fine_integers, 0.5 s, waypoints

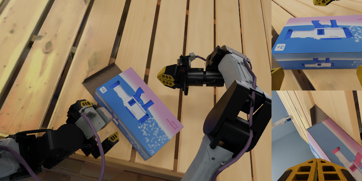R 423 -185 97, 2 88 -47, -34 -44 -83, 0. L 231 -39 90, 74 -57 -35, -61 -79 -1, 94. Camera 1 -5 709, 49 -15 -86, 16 -95 26
42333,-18531,9738,-20323,3747,1947,0,23078,-3879,8974,21964,-7614,15266,9352

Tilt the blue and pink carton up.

41070,-18284,5231,-20317,3752,1979,0,23526,-4238,3953,22044,-7632,15158,9440
